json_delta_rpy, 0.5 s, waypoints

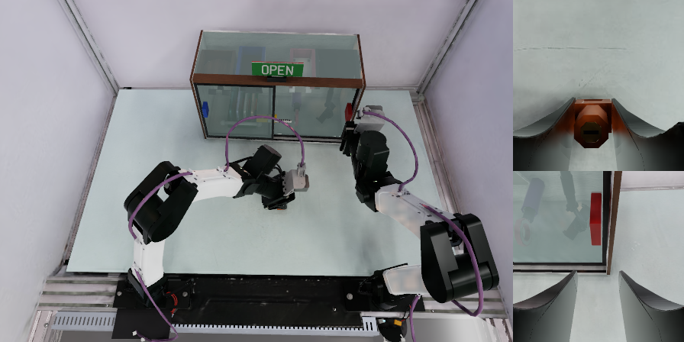R 415 -243 188, 98 -4 -18, -4 -100 0, 37. L 272 -53 25, 4 -70 -71, -100 -5 -1, 32. Camera -169 6 955, 51 2 -86, 2 -100 -2

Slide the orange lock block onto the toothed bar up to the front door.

{"right": {"position": {"x": 51.7, "y": 3.4, "z": 0.8}, "rotation": {"roll": 0.2, "pitch": -0.4, "yaw": 0.2}}, "left": {"position": {"x": 23.9, "y": -10.5, "z": 65.5}, "rotation": {"roll": -1.7, "pitch": -11.2, "yaw": 0.5}, "grip": 0.00}}
